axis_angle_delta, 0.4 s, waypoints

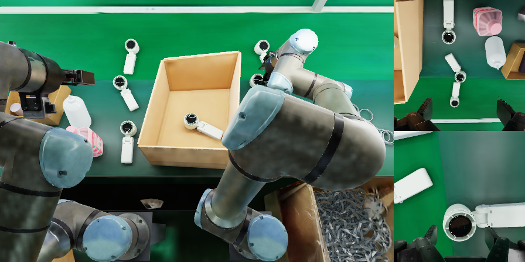R 606 -297 90, 27 14 -95, -96 12 -25, 69. L 376 290 407, 48 2 -88, -1 100 2, 87. Camera 27 -27 920, 38 0 -93, 0 -100 0

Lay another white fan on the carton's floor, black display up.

right position: 0.0 0.0 -0.4; rotation: -0.81 -0.36 0.46 0.1; gripper: 7.0
